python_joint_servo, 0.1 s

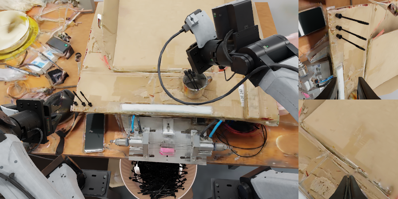R joints 29 76 75 -41 -6 -11, 326 -69 329, 61 45 -65, 65 -76 8, 3. L joints 50 38 59 -88 36 -47, 142 282 287, 66 -14 -74, 75 3 66, 23. Camera -81 -4 778, 48 7 -87, 7 -100 -4
right.servo_j([0.499, 1.322, 1.315, -0.711, -0.103, -0.190])
right.gripper.move(0.003)
left.servo_j([0.865, 0.661, 1.031, -1.538, 0.637, -0.812])
left.gripper.move(0.023)

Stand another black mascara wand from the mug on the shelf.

right.servo_j([0.502, 1.306, 1.334, -0.722, -0.089, -0.191])
right.gripper.move(0.000)
